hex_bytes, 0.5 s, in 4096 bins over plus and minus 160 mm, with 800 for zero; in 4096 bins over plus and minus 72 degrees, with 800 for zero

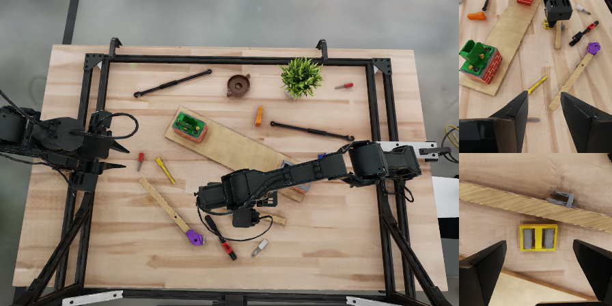R 33 877 74, 0 100 0, -100 0 3, 70. L -265 724 154, 65 75 -9, -13 0 -99, 33. Camera 913, 0 97 23, 100 0 0

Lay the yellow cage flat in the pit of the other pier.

7FC7F68DC7FD7FA80057D7FD80080280080080096B
